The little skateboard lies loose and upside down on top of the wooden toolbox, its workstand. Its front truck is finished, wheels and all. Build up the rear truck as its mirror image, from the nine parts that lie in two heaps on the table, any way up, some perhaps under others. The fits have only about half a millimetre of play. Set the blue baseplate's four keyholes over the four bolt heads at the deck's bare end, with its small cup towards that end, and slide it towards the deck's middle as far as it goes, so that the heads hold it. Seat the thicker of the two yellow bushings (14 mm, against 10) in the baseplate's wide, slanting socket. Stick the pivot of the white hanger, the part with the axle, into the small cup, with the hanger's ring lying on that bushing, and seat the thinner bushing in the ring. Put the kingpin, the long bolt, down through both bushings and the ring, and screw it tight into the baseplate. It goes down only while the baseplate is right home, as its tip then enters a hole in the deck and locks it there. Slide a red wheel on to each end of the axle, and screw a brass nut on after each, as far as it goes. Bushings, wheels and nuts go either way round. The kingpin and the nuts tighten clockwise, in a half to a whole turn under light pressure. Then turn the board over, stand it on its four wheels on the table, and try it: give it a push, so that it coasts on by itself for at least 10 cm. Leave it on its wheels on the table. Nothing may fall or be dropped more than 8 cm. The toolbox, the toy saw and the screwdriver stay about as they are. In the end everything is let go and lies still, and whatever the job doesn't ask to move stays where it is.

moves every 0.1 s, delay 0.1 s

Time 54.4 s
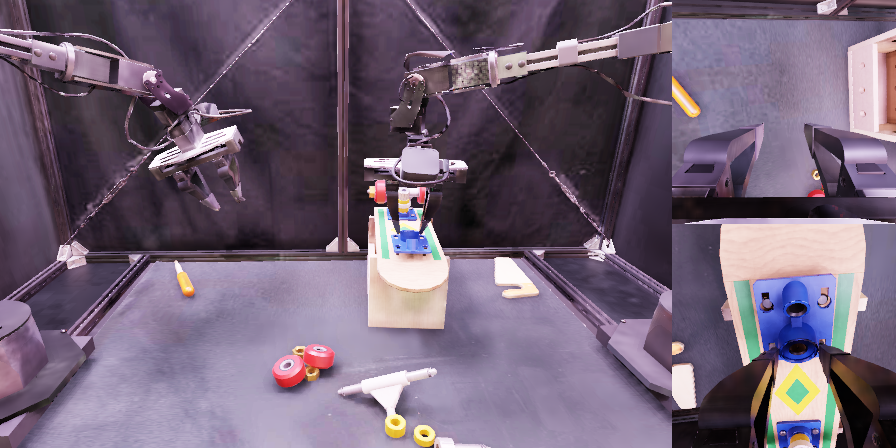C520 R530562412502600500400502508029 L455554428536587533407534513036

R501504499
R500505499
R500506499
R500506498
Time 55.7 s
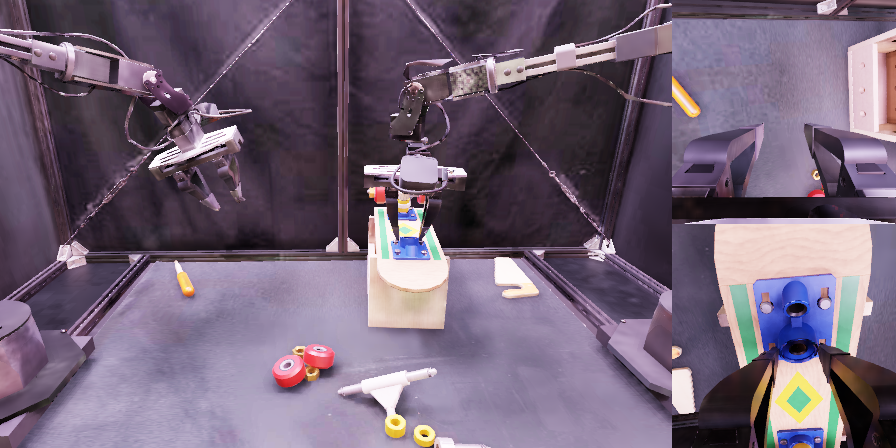C520 R530565412501600500400501509029 L455554428536587533407534513036

R500501500500501500510
R500500500500500500508
hold
hold
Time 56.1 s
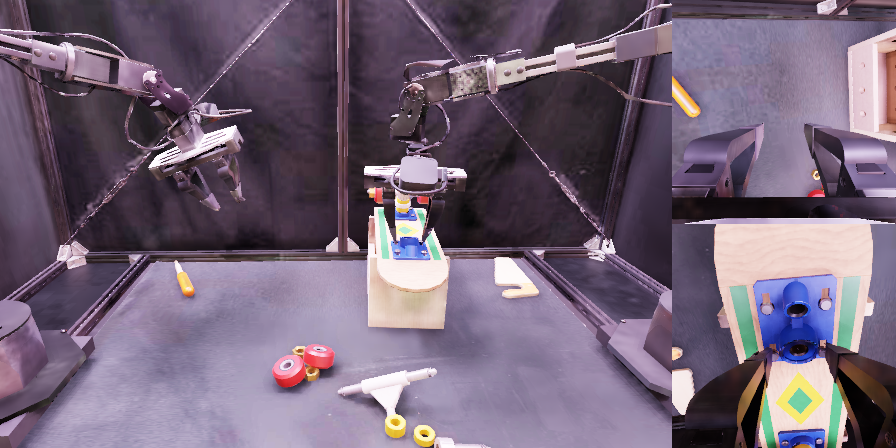C520 R530565412502600500400502510038 L455554428536587533407534513036

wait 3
R500499500
R499498500
R498497495
R498496491
R497496480500498501500
R497496472
R498497469500498501500
R497497469500498502500
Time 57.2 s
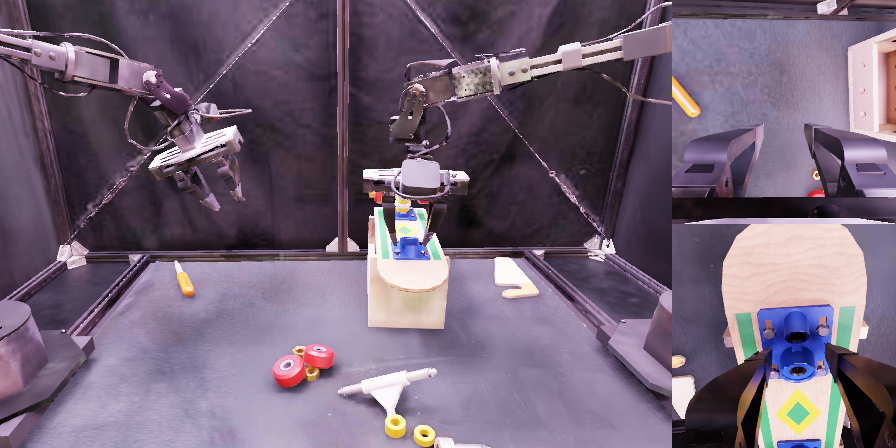C520 R529565405502600500400502508038 L455554428536587533407534513036

R498498477
R499497484
R500497492
R501497496
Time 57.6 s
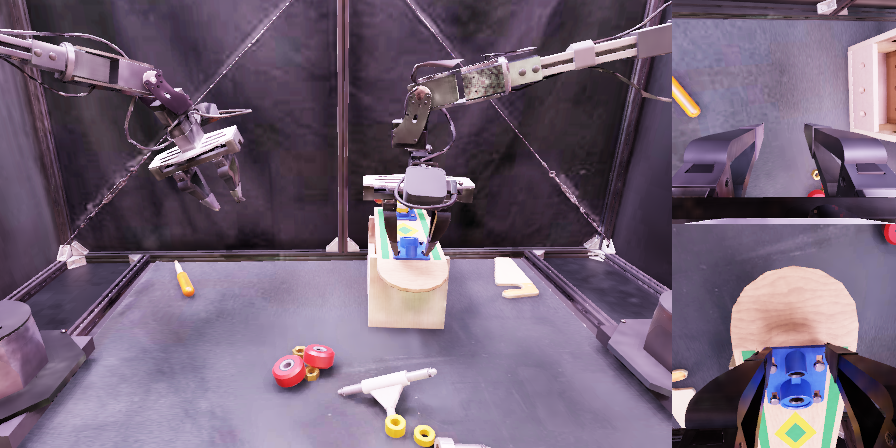C520 R529565398501600500400501506038 L455554428536587533407534513036

R501496499500500501471
R500496498500500501471
R501496499500500501483
R500496499
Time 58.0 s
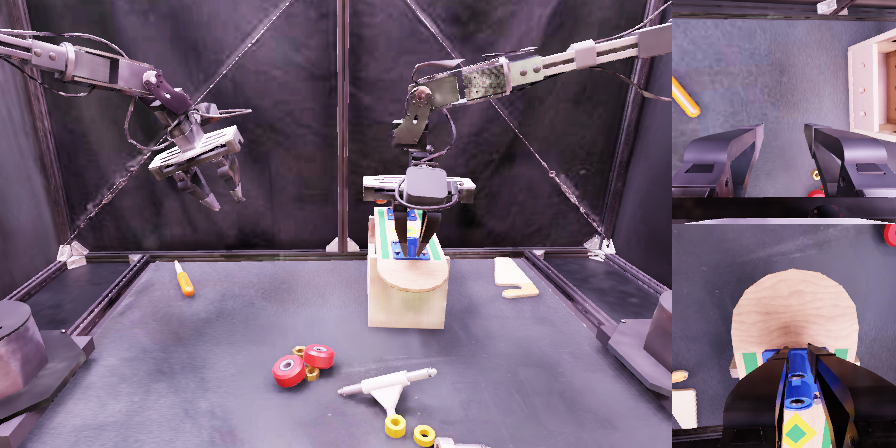C520 R529565398501600500400501506010 L455554428536587533407534513036

R501497499
hold
hold
R500501502
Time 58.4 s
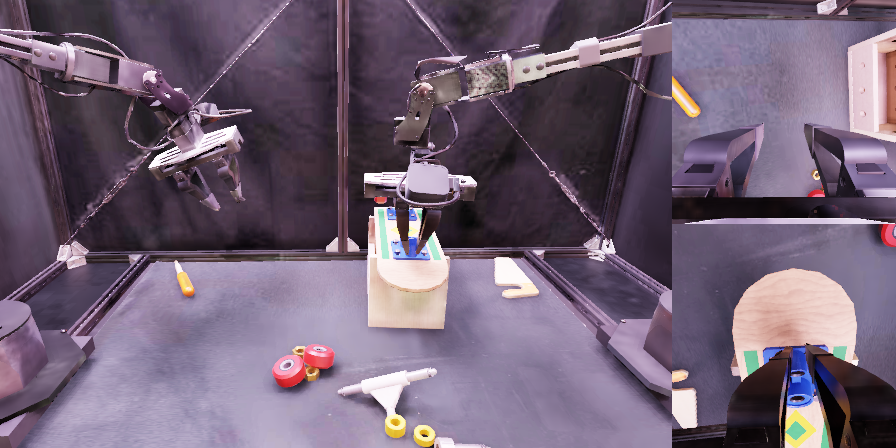C520 R529564398500600500400500506008 L455554428536587533407534513036

R500500504
R500501508
R501500512
R500500513
R501501515
R499501512
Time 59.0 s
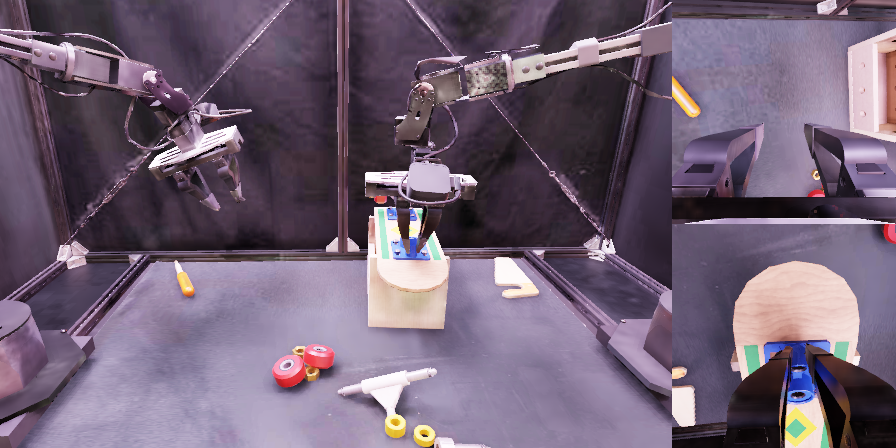C520 R529564399500600500400500505008 L455554428536587533407534513036

R499501509
R499501508
R499501507
R499501507
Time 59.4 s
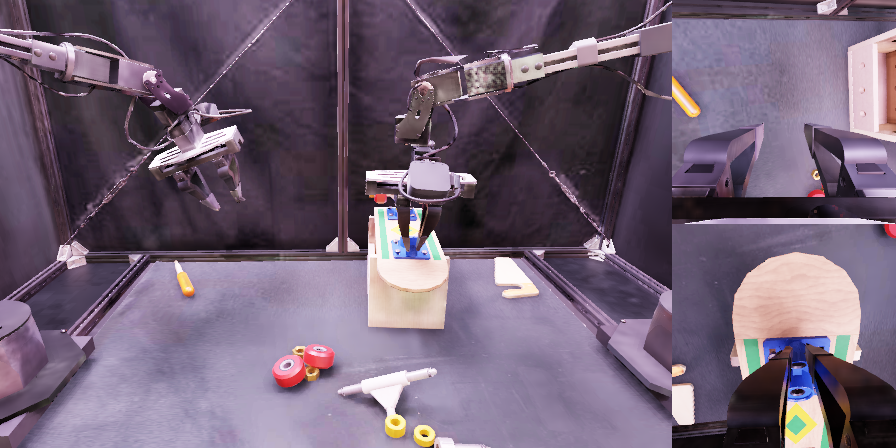C520 R529564400500600500400500505008 L455554428536587533407534513036

R498501506
R499501506
R499502506
R500502504
R499501503
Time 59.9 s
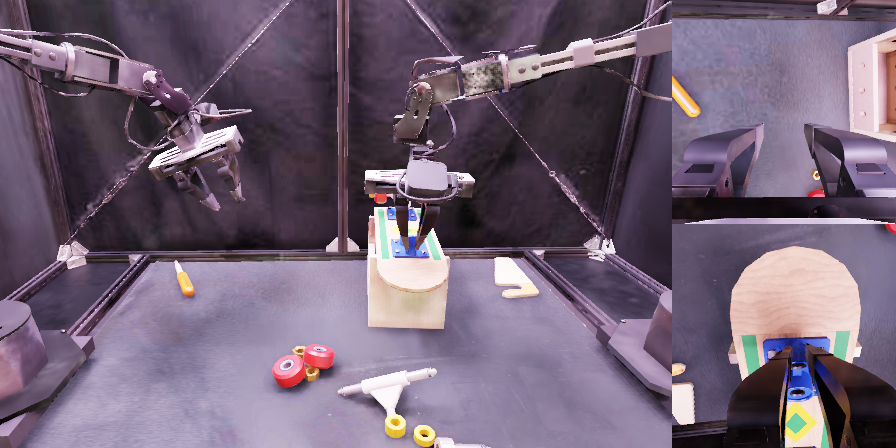C520 R529564401500600499400500506008 L455554428536587533407534513036

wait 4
R500495499
R499490496
R502489487502496500500
R505488478503492501500
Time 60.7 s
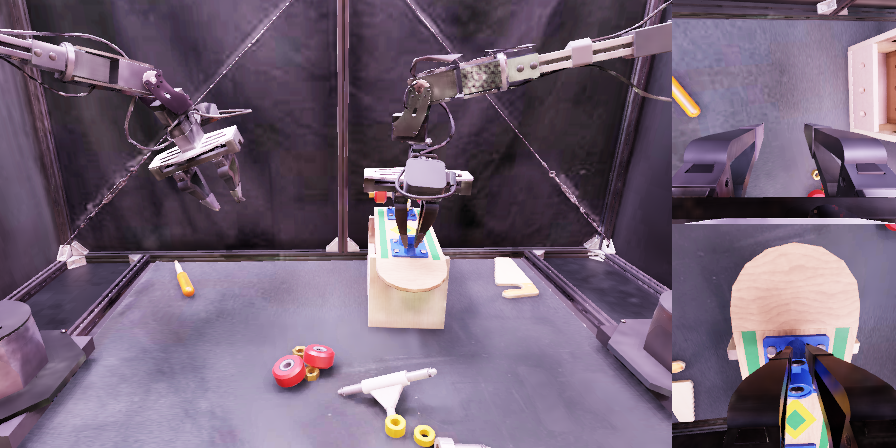C520 R529563402501600500400501505008 L455554428536587533407534513036

R502496456505485501500
R499506438506480501500
R490517424507478500528
R483521420507478501528
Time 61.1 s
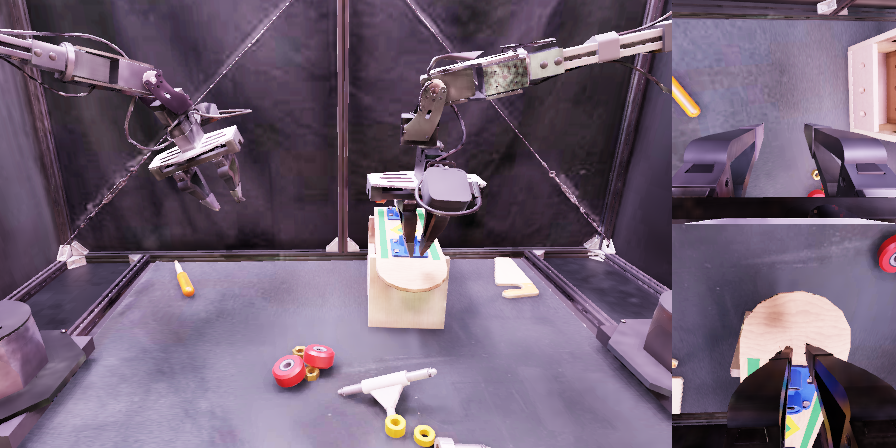C520 R528563389499600507401500489014 L455554428536587533407534513036

R479530422507479501516
R478537425506480500500
R483545437506482499500
R485548446506483500500
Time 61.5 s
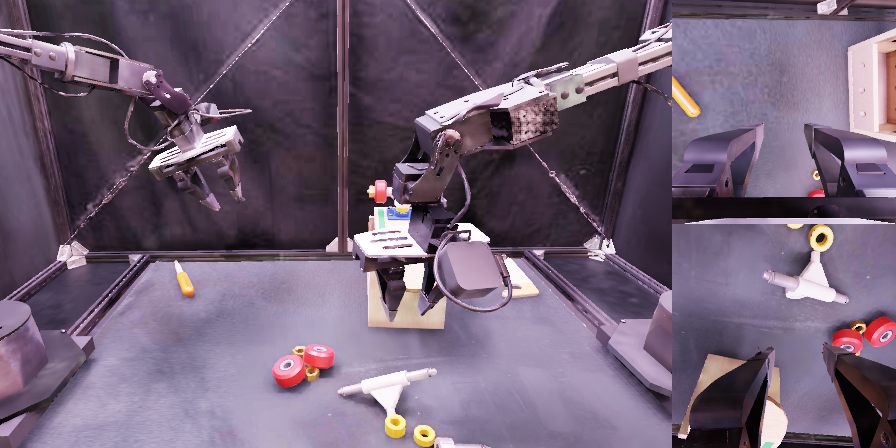C520 R521574364495599514406501465035 L455554428536587533407534513036

R492546462505486501500
R497542474503490501500
R503531486502494500500
R505521492501497499500
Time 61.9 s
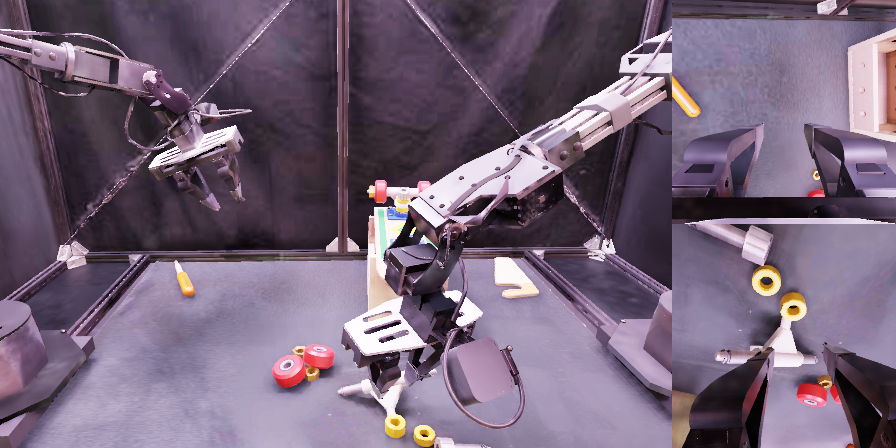C520 R517589353491598518412501452035 L455554428536587533407534513036

R506510494
R506506495
R507503495
R506502495
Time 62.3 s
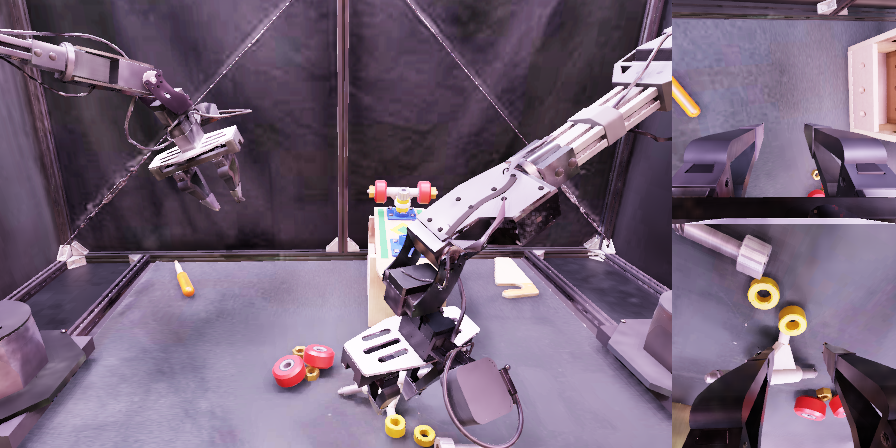C520 R517592353491598519413502450035 L455554428536587533407534513036

R506501495
R506502495
R505501495
R503500496
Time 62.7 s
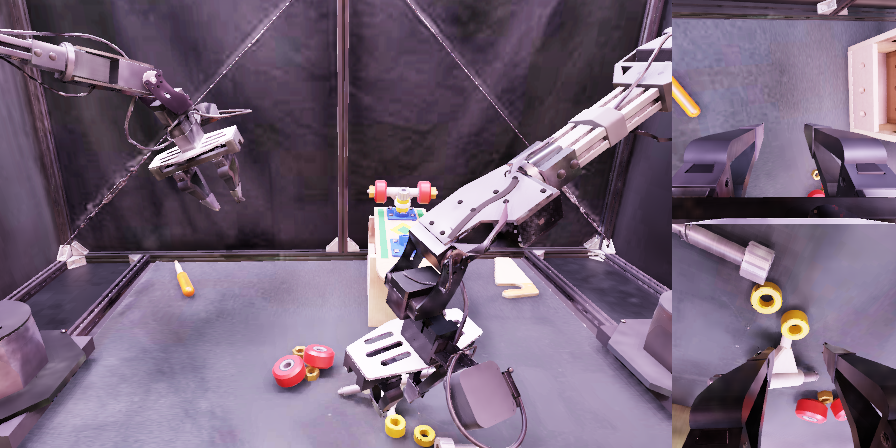C520 R518593352492598519413502450035 L455554428536587533407534513036

R502499498
hold
R499497500
R499497500
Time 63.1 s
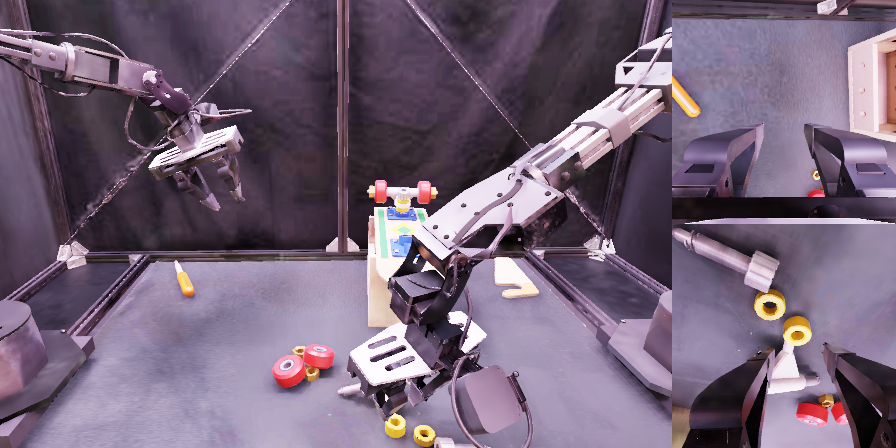C520 R518593351492598519413503450035 L455554428536587533407534513036

R499498499
R499498499
R499498499
R499498501
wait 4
R499503501
R498505503500501502500
R498511504501502502500
R499517506501503501500
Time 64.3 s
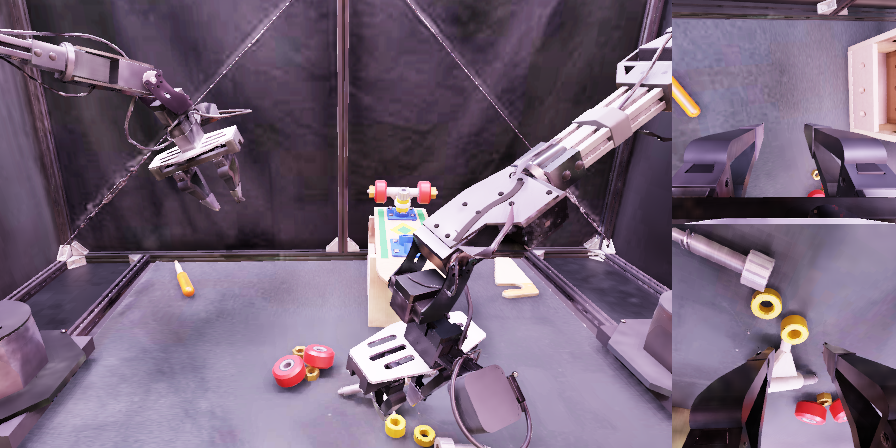C520 R518593351491598518413501450035 L455554428536587533407534513036

R499519506
R501521507
R501516507
R502513507
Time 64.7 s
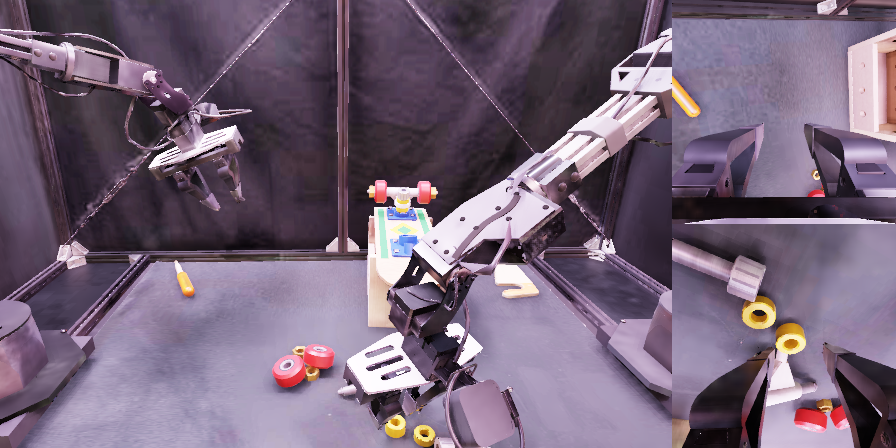C520 R517597351489598519413499451035 L455554428536587533407534513036

R503510507
R502509507
R503509507
R502508506
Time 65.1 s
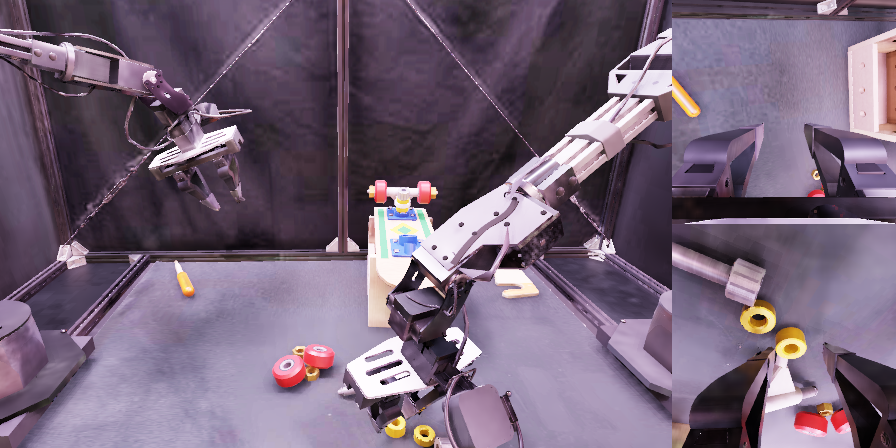C520 R517598351489598519413499451035 L455554428536587533407534513036

R502507507
R502507507
R501505505500501499465
R502504503500500499465
R501502501500500500478
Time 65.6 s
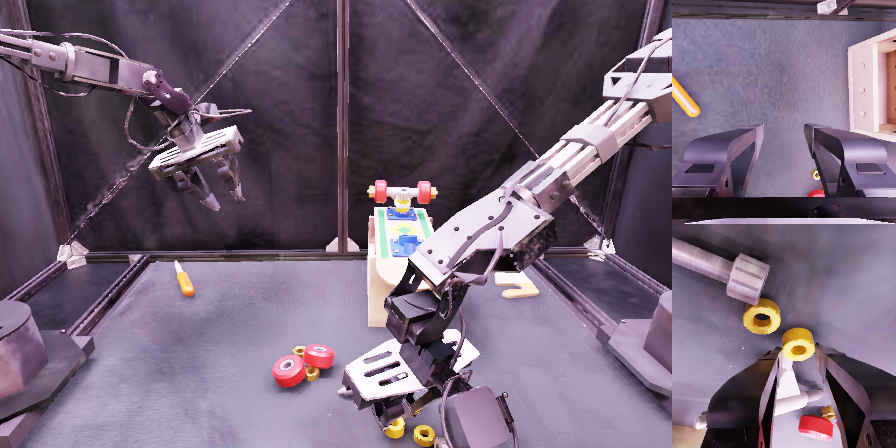C520 R517600353490598519412500452023 L455554428536587533407534513036

R501501501500500500478
R501502501500500500478
R501500500
R500498500
R500491500
R500485500
R499475499
R496466498
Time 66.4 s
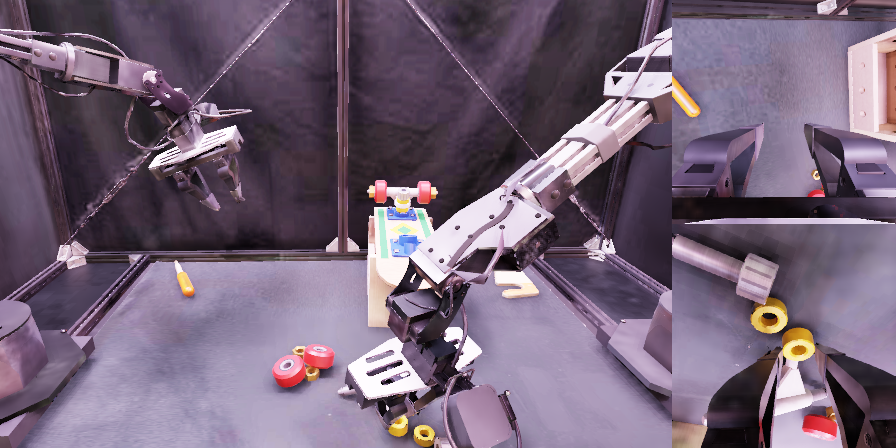C520 R518599353492598520412502453023 L455554428536587533407534513036

R495468497
R494473497499499503490
R494481497499498502490
R494486496499499503490
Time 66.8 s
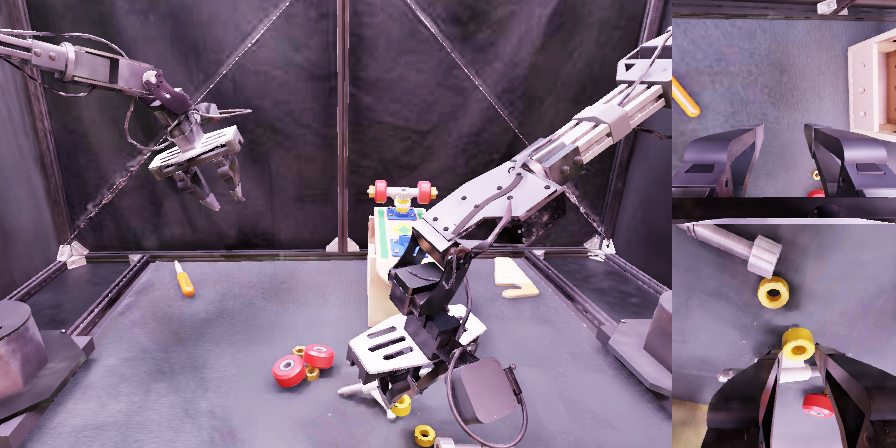C520 R518592353492598520412503453023 L455554428536587533407534513036

R494489497
R494489498
R495490497
R495490497
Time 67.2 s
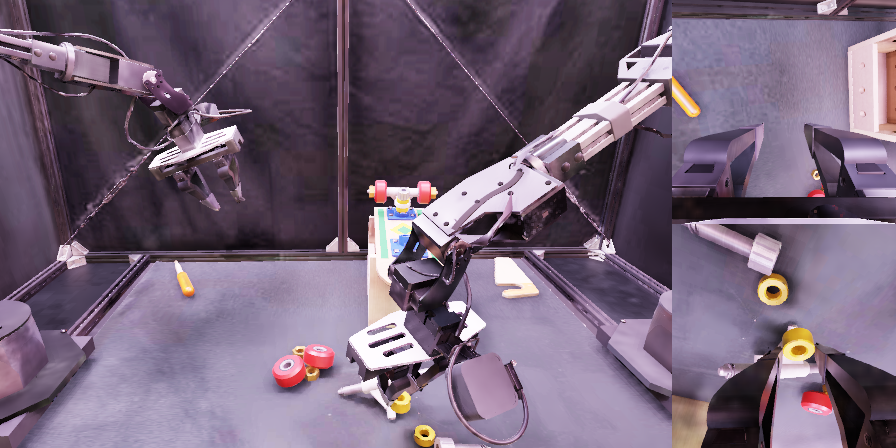C520 R518591353492598520412502452023 L455554428536587533407534513036

R495492497
R496495499
R498498499
hold
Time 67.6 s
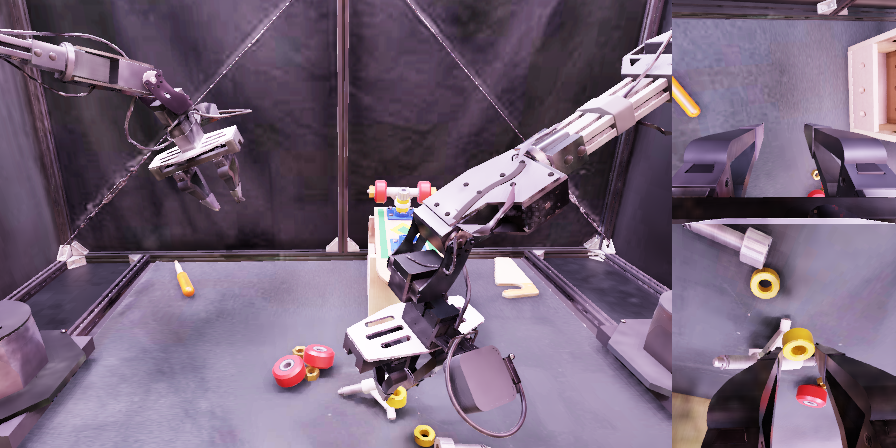C520 R517589353490598519412500452023 L455554428536587533407534513036

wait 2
R500493505499503499490
R501487510498506499490
R502472527496513499490
R504462542494518498490
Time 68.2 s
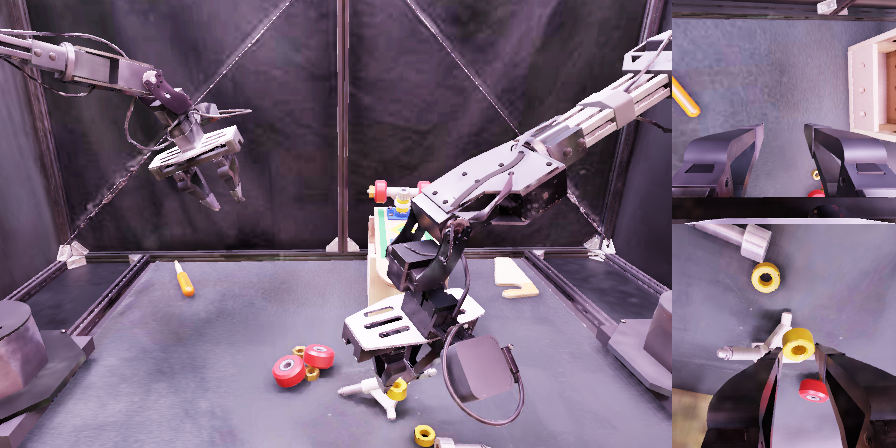C520 R517585354491598518410500456023 L455554428536587533407534513036

R506455558493522498490
R509453565493524497490
R513455569492524497490
R515458571492523497490
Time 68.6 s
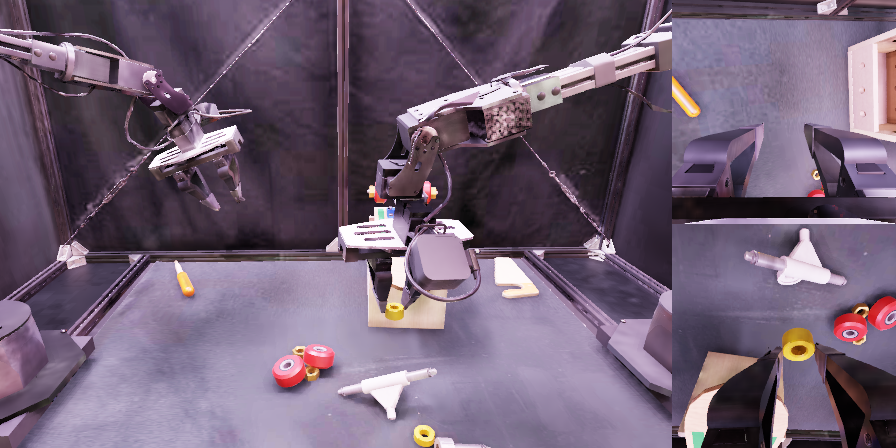C520 R518572371497599513403500477023 L455554428536587533407534513036

R518466571492523498490
R520472570492523497490
R520482563492522497490
R519491557492522497490
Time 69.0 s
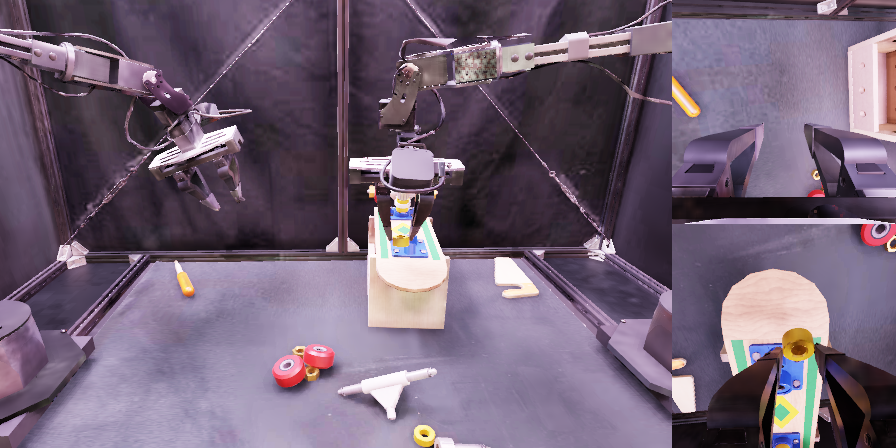C520 R525557399502600503400502509022 L455554428536587533407534513036

R514504542494517497490
R512514531495514497490
R506516515496508498490
R502516507497505498490
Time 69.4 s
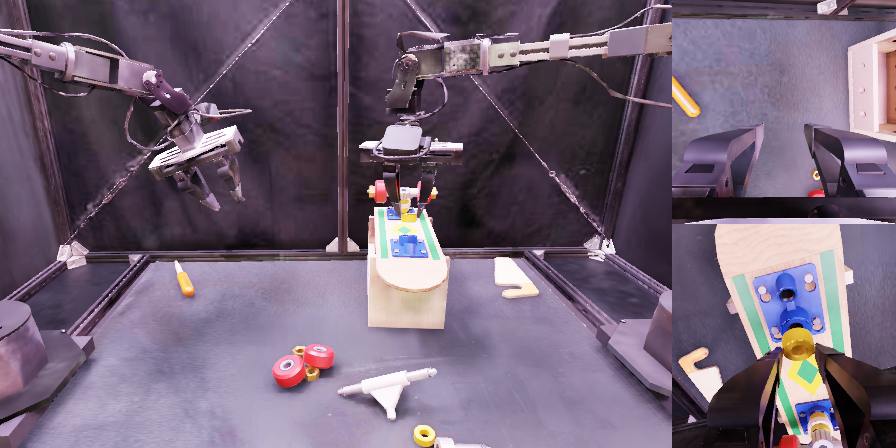C520 R530556414504600496404505528022 L455554428536587533407534513036

R500513502498502499490
R501511500
R502510498498501498490
R502509499498501498490
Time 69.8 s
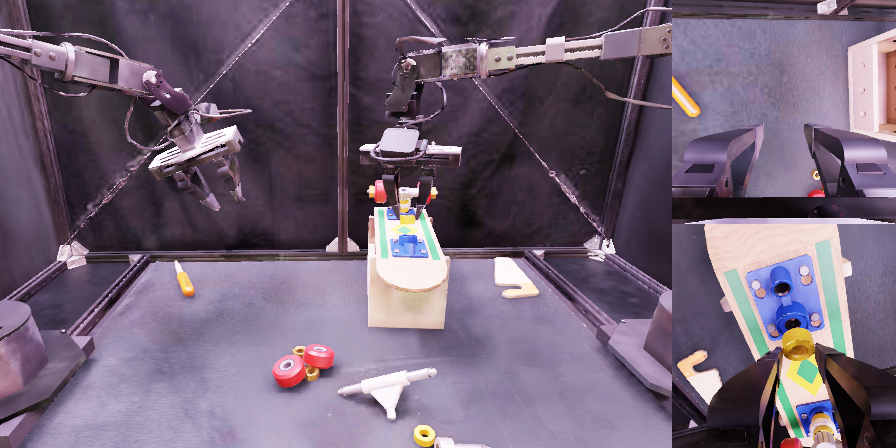C520 R530557416503600495405504530022 L455554428536587533407534513036

R502509499498501497490
R502509499498501498490
R502508499
R501505500
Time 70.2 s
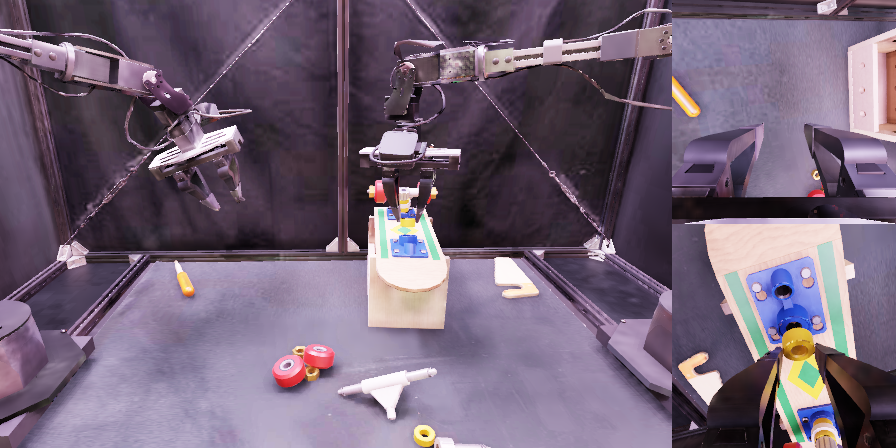C520 R530559415504600494405506531022 L455554428536587533407534513036

R500503500
hold
hold
hold
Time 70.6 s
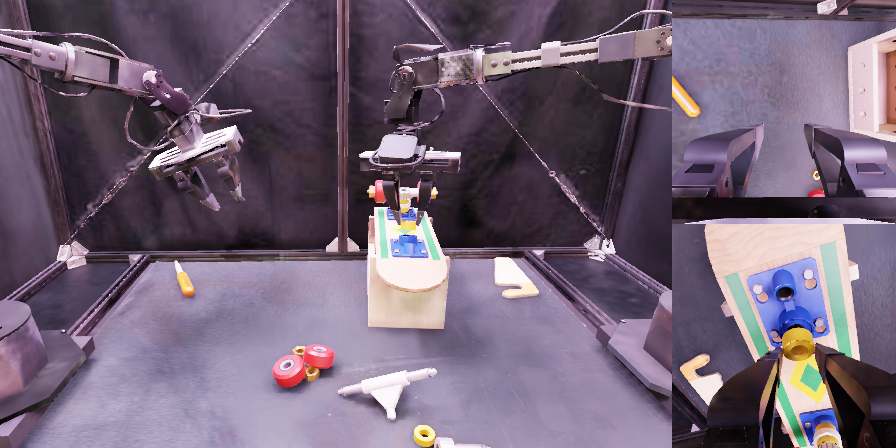C520 R530560415505600493405507531022 L455554428536587533407534513036

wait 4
R500500499
R500501499
R500502498
R499503498
R499503498
R499503498501499499490
R500504498
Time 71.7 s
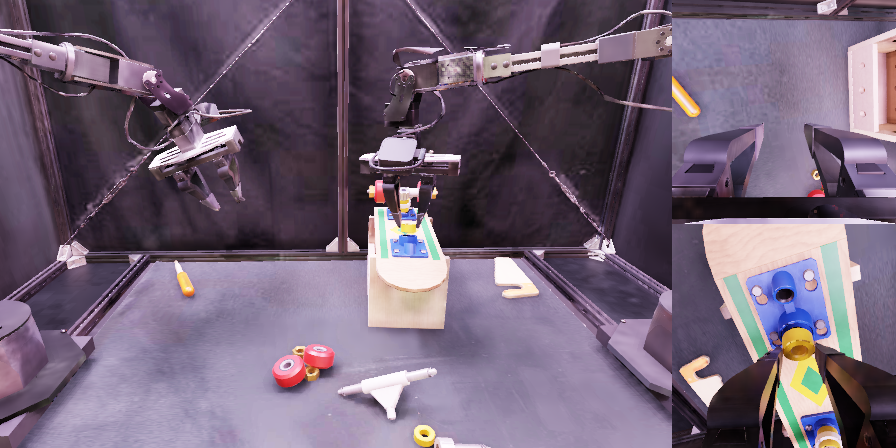C520 R530561415505600493405507532022 L455554428536587533407534513036

R500503498
R499503497
R499504498
R498504498
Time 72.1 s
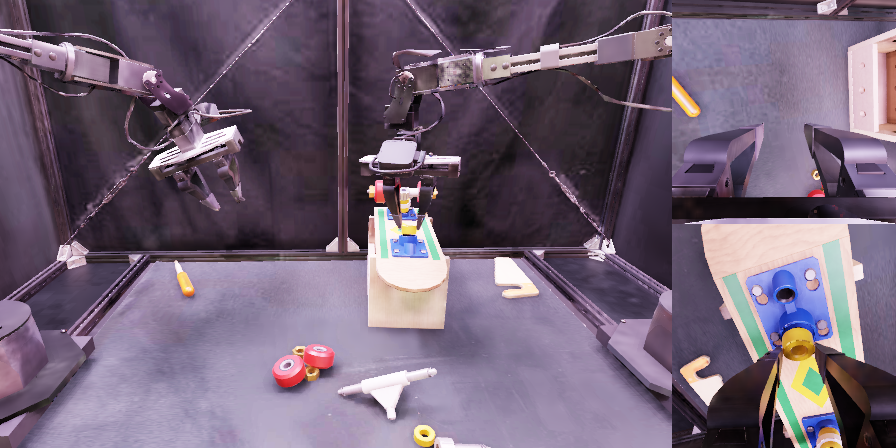C520 R530561416505600494406507532022 L455554428536587533407534513036

R499503498
R499502497
R499501498
R499500497
R499500498
R499500497
R499500498
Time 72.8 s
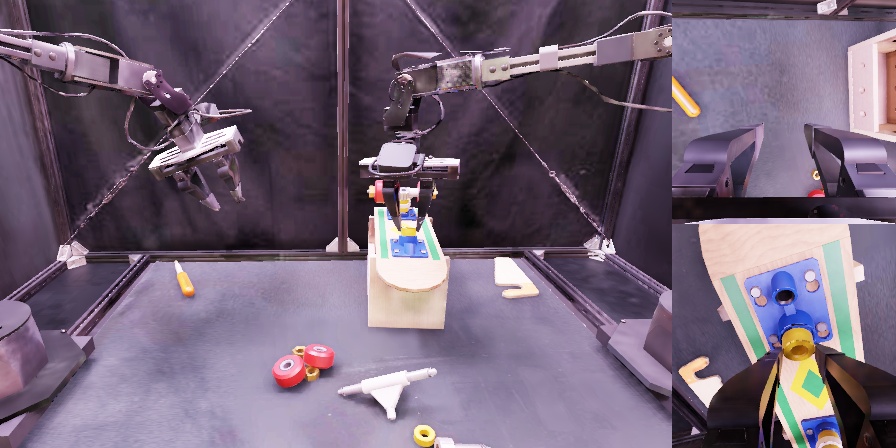C520 R530562415506600494405507532022 L455554428536587533407534513036

hold
hold
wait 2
R500501500500500500514
R500500500500500500508
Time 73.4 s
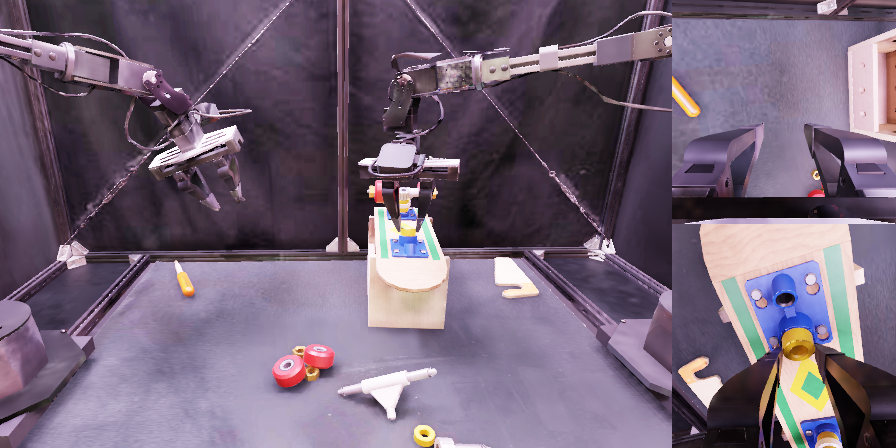C520 R530562415506600494405507531023 L455554428536587533407534513036

R500500500500500500506
hold
R500495501
R500490501
R499480501
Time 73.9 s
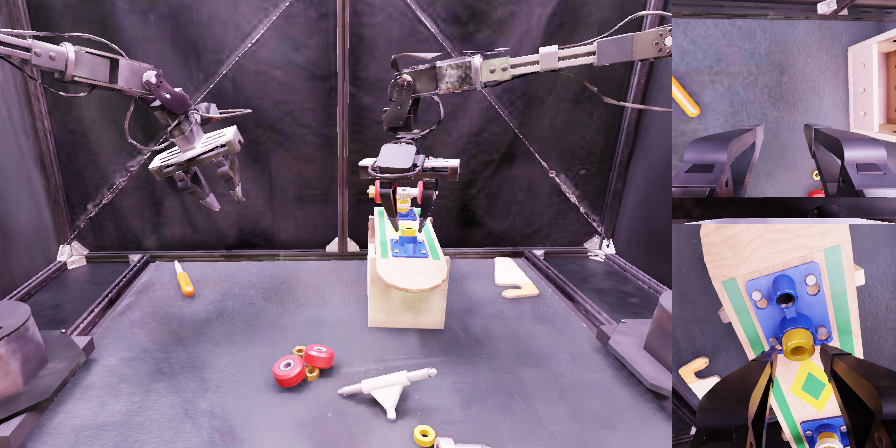C520 R530562415506600494405508531030 L455554428536587533407534513036

R497470502
R494473490500505500500
R492478479500511498500
R483493458500524495500
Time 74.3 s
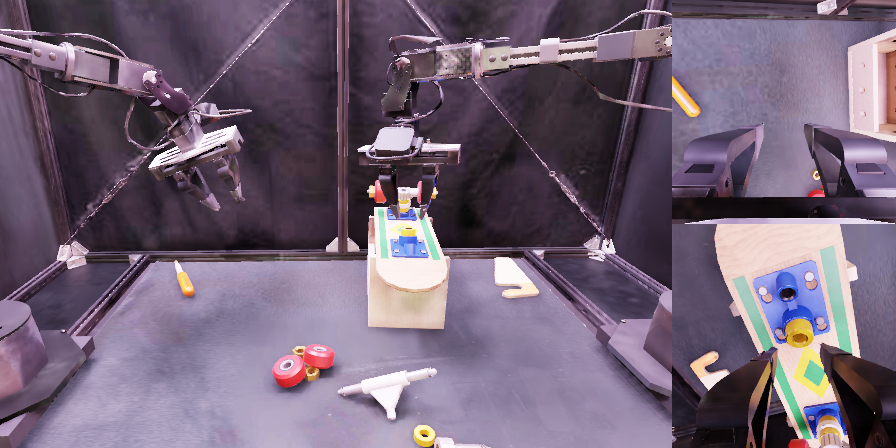C520 R530556413508599493407510535030 L455554428536587533407534513036

R476505443499534491500
R468518435500543487500
R464523434502548484500
R466531438505550482500
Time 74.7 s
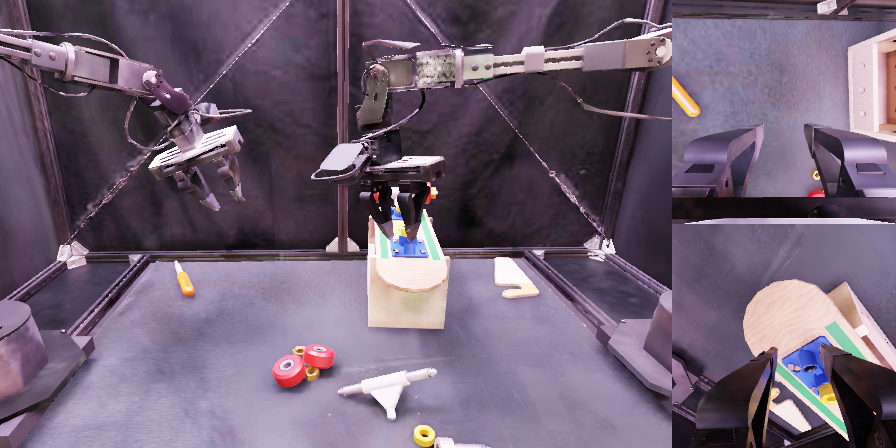C520 R522560393518598488436521574030 L455554428536587533407534513036

R468537441507550480500
R477543449509545481500
R484545456511540483500
R494540468509529488500
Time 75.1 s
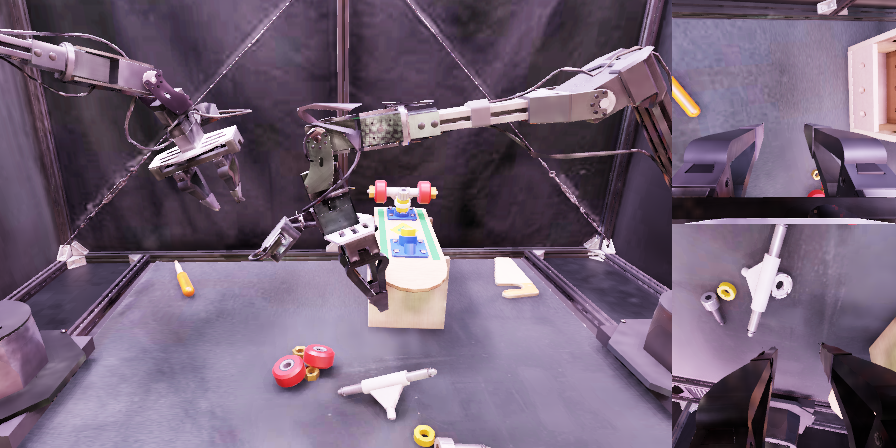C520 R514575372534593483497519598030 L455554428536587533407534513036

R498535477508521492500
R500523487505512496500
R502515492502506498500
R501505497
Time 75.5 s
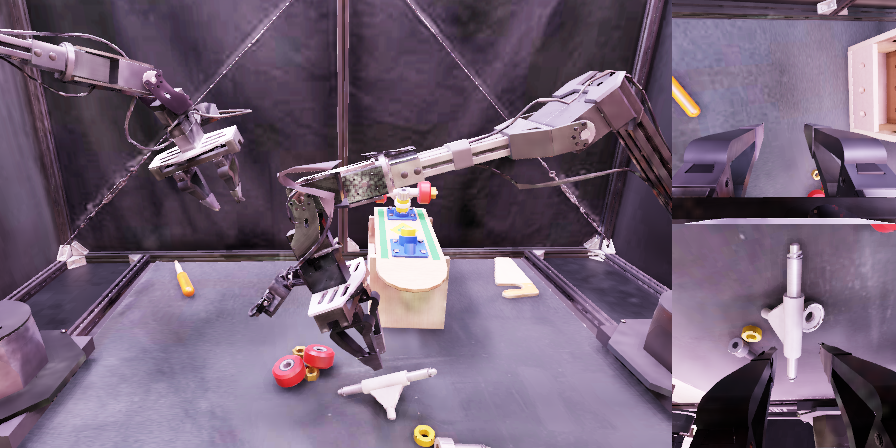C520 R514587363539590482523509597030 L455554428536587533407534513036

hold
R499497501
R499497501
R499497500
R498497501
R498496501
R499497501
R499497501
R499496501
R499497501
R499497501
R499497501
R500498501
R499498501
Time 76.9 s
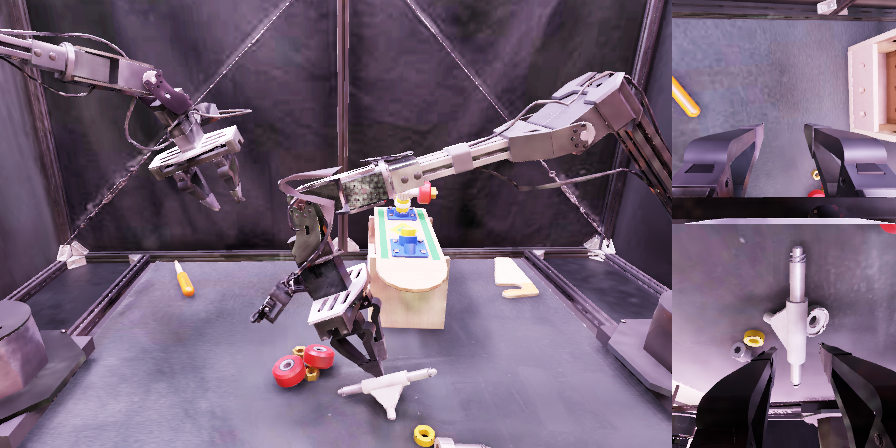C520 R514588363539590482524509597030 L455554428536587533407534513036

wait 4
R501502500
R502504499500501500500
R505510498
R507515498
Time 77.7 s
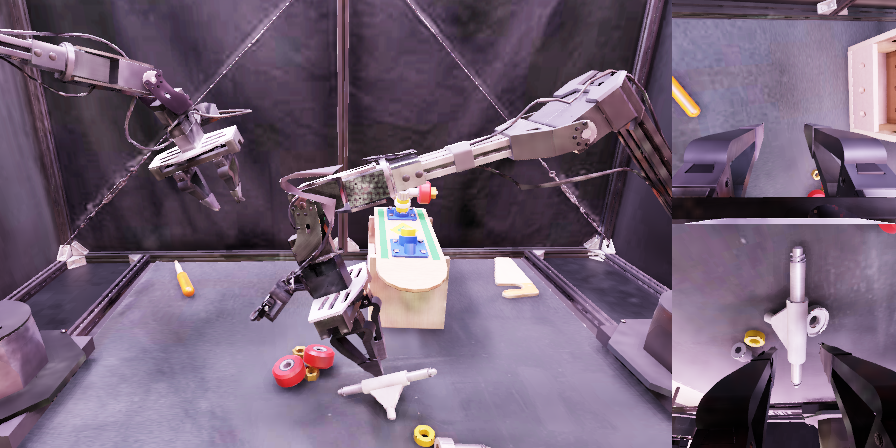C520 R514588363539590482524509597030 L455554428536587533407534513036

R507516498
R507514497
R505511498
R504507497
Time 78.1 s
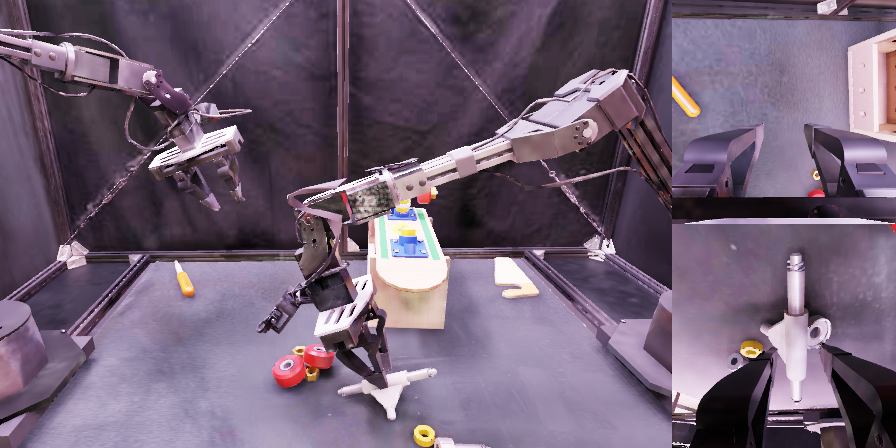C520 R515593363538590481525509596030 L455554428536587533407534513036

R503504497
R503503498
R502502497
R502502498
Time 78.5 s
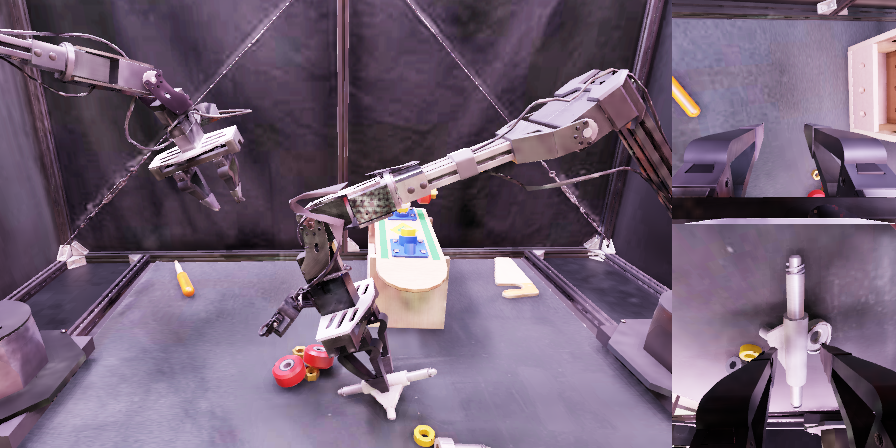C520 R516594363538590481526509596030 L455554428536587533407534513036

R502502498
R502502497
R502501498500500500470
R501501498500500500470
R500500499500499500484
R500500499500499500484
